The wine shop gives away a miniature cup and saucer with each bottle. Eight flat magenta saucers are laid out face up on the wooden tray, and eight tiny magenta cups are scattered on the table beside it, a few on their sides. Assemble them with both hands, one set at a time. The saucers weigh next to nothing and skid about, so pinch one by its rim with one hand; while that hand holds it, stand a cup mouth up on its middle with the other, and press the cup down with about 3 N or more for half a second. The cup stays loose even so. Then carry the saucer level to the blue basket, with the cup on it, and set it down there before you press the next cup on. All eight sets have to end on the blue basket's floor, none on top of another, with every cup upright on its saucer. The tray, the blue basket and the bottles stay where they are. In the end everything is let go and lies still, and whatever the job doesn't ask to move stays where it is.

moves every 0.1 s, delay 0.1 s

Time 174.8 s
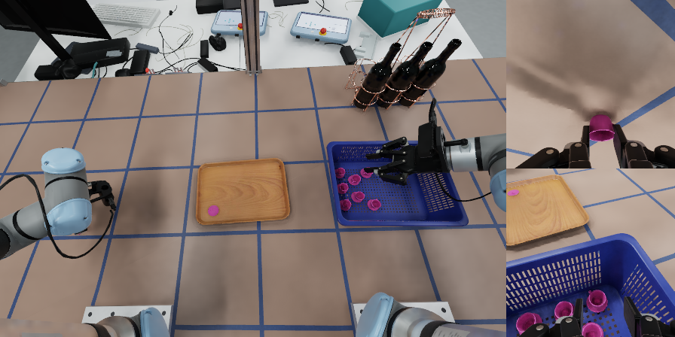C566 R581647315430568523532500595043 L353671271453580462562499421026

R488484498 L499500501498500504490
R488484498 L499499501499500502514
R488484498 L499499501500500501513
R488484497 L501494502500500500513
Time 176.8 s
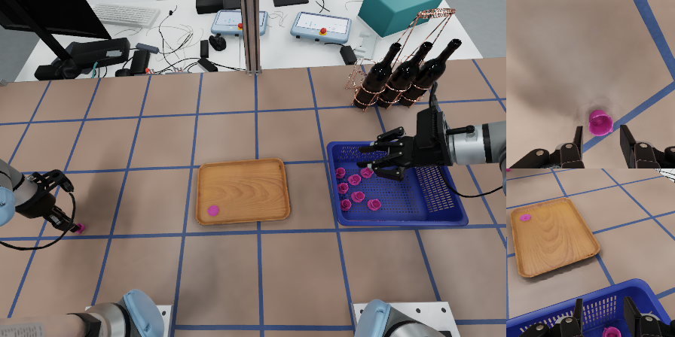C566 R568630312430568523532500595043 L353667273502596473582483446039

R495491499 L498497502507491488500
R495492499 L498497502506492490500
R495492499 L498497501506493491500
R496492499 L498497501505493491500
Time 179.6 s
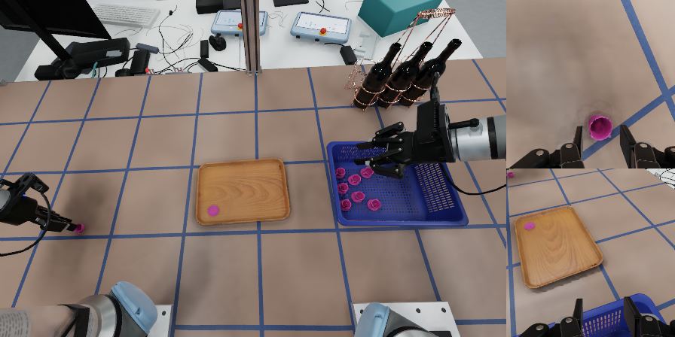C566 R564624311430568523531500595043 L352667273525596487584471455039

L506518497
L505516497
L504512498
L503508499
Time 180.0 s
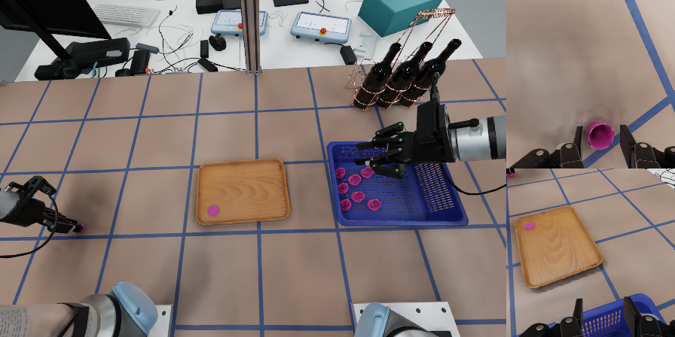C566 R564624311430568523531500595043 L354671273526596486584471454039

L502505499
L501503499
L501502499500500500480
L501502499500500500480
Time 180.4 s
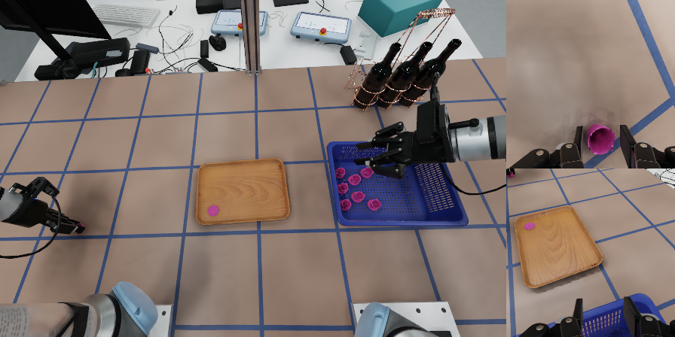C566 R564624311430568523531500595043 L354672272526596486584470454039

L500501500500500500480
hold
L500494500500500500488
L500489500500500500492
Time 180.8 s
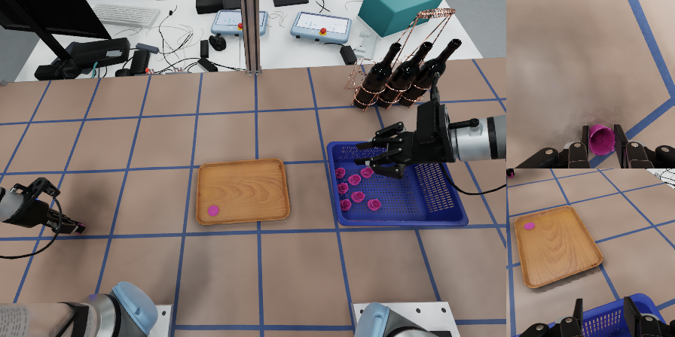C566 R564624311430568523531500595043 L354673272526596486584470454028

L500484500500500500492
L499480501500500501492
L498478501
L498478501
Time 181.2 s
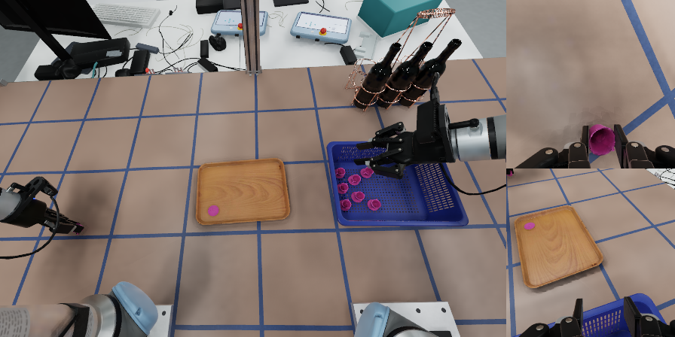C566 R564624311430568523531500595043 L355670272526595485583470454028

L499482501
L499487501
L499492501
L499495501
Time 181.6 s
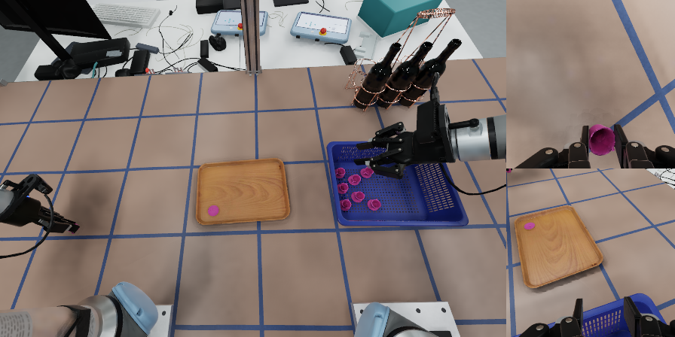C566 R564624311430568523531500595043 L354666272526596485584470454028

L499496501
L499497501
L499498501
hold
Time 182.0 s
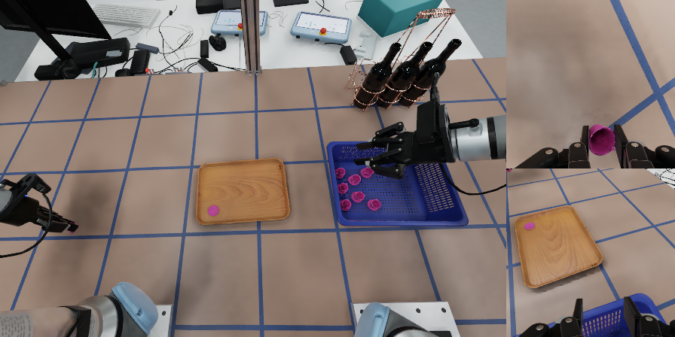C566 R564624311430568523531500595043 L354665272525596485584471454028

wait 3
R496502502
R487506505500498500500
R471513510499495499500
R451522515499491499500
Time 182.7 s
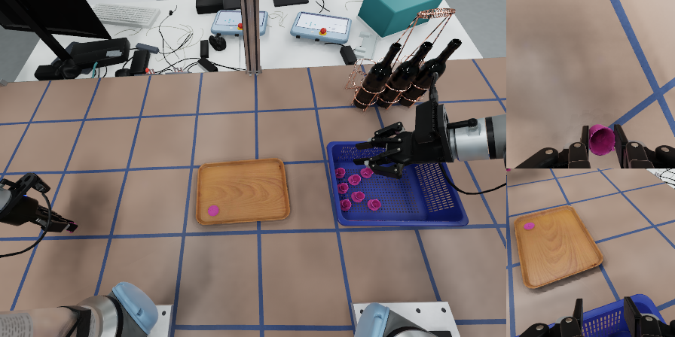C566 R563625311430568523531500595043 L354665272525596486584471454028

R429532518499488498500
R406541518499485498500
R384550513500482498500
R404540508500486499500
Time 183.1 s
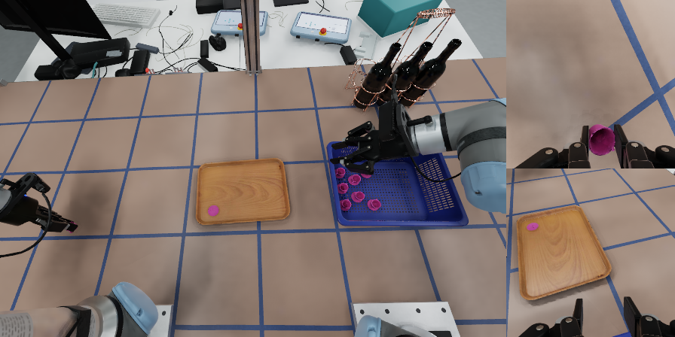C566 R551630315429569517524501597043 L354665272525596486584471454028

R390546498500485499500
R377550486500484500500
R400541485500487500500
R385546472501486500500
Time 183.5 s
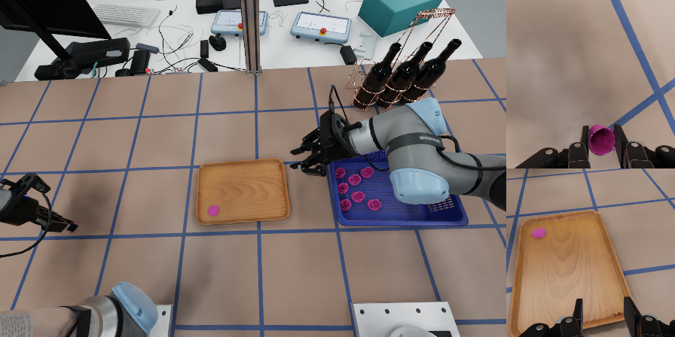C566 R522643316428569506510501600043 L354665272525596485584471454028

R378550459501485501500
R402540464501488501500
R396543452501487501500
R398544443500487502500
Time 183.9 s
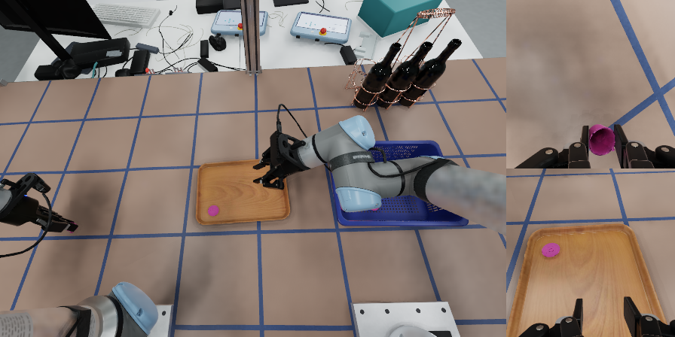C566 R495654308428569498498501600043 L354665272525596485584471454028

R400544436500487502500
R410540436500488502500
R431531447500491502500
R455521463500494501500
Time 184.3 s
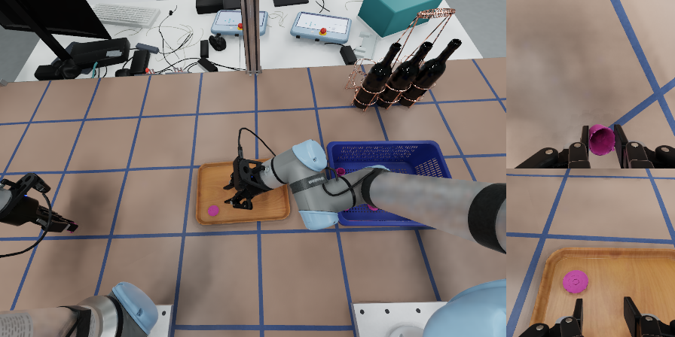C566 R474663296427568491489501599043 L354665272525596485584471454028

R474512478500497501500
R486506489
R493503495
R497501498
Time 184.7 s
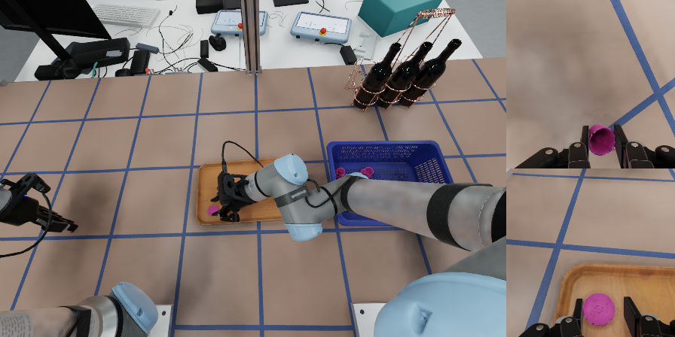C566 R463668287427567488484501599043 L354665272525596485584471454028

hold
hold
hold
hold
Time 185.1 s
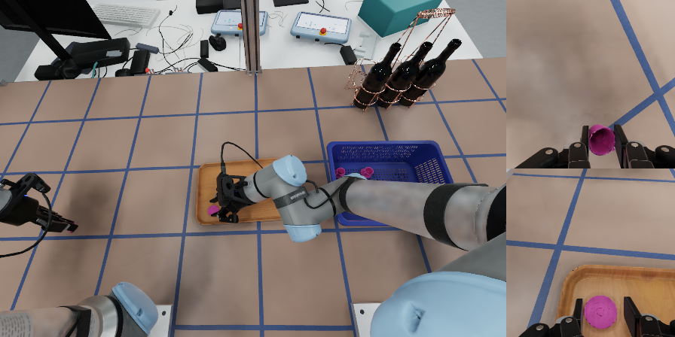C566 R463668287427567488484500599043 L354665272525596485584471454028

L502500501
L506500505500498500490
L514501510500496501490
L524501517500494502490
L535501523501492504490
L546501529501489505490
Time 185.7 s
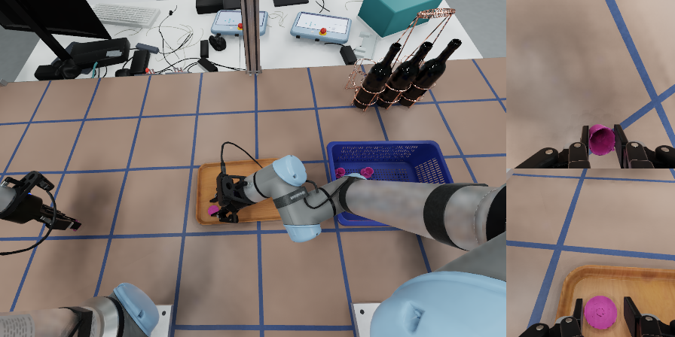C566 R463668287427567488484500599043 L357665275525596486585471456028

L557501533501487505490
L568501535501485505490
L578500536501484505490
L587500534502482504490
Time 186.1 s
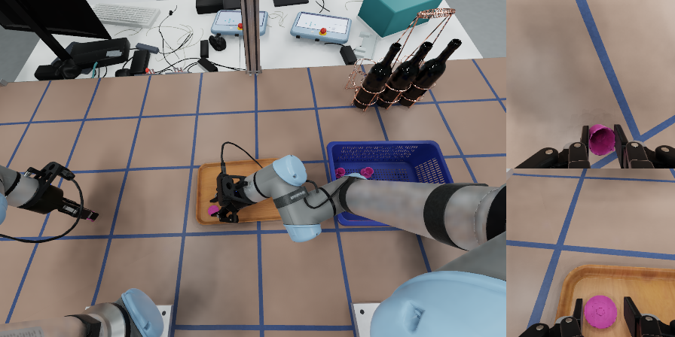C566 R463668287427567488484501599043 L368665281523597489589475463028

L594499531502481503490
L600498527503480502490
L605497521503480501490
L608497515502480500490
